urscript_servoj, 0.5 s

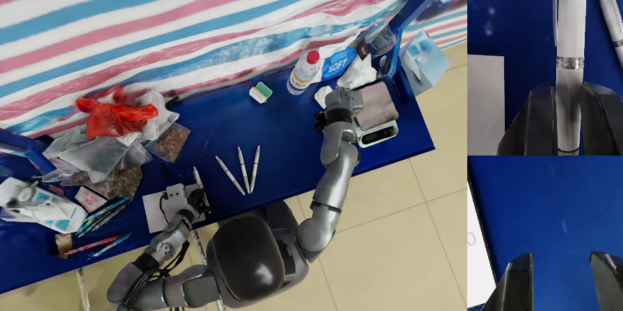R joints -99 -60 135 62 -83 -72 -66, 244 -308 101, -11 29 -95, 27 93 25, 24. L joints -29 81 -57 -41 -105 2 26, 210 80 60, 50 -51 -70, -18 -85 50, 11. Camera 152 -1 1182, 11 -4 -99, -37 -93 0
servoj([-1.7283, -1.0416, 2.3616, 1.0747, -1.4503, -1.2484, -1.1512]) # right
rq_move(179) # right
servoj([-0.5095, 1.4079, -0.9974, -0.7169, -1.8393, 0.0348, 0.4607]) # left
rq_move(221) # left

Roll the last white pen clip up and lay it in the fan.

rq_move(176) # right
servoj([-0.4348, 1.0606, -1.0578, -0.8079, -1.6323, -0.1916, 1.0245]) # left
rq_move(233) # left
